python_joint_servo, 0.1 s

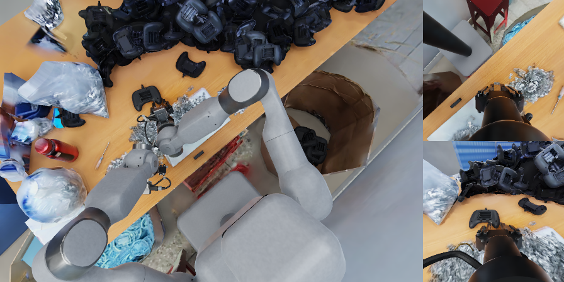R joints 34 72 -96 94 139 26 67, 630 -101 746, 73 -25 -64, -32 -95 0, 33. L joints 113 77 -62 -108 34 -38 13, 392 87 744, 0 0 -100, 67 75 0, 19. Camera 173 -7 1906, 15 -13 -98, -65 -76 0
right.servo_j([0.599, 1.251, -1.674, 1.634, 2.430, 0.459, 1.176])
right.gripper.move(0.033)
left.servo_j([1.972, 1.338, -1.079, -1.893, 0.594, -0.661, 0.226])
left.gripper.move(0.019)

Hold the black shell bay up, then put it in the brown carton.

right.servo_j([0.615, 1.211, -1.681, 1.656, 2.416, 0.406, 1.116])
right.gripper.move(0.022)
left.servo_j([1.953, 1.359, -1.058, -1.896, 0.390, -0.606, 0.316])
left.gripper.move(0.016)
